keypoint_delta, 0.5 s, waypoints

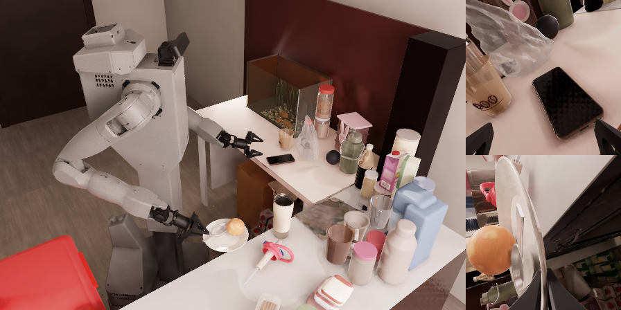R -114 1264 1257, 89 43 -16, -42 90 8, 5. L 158 1260 1919, 97 22 0, -9 38 -92, 89. Camera 1341, 0 56 83, 100 0 0

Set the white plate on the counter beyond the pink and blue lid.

R480518399476506438482496441 L570510571521495556437576573
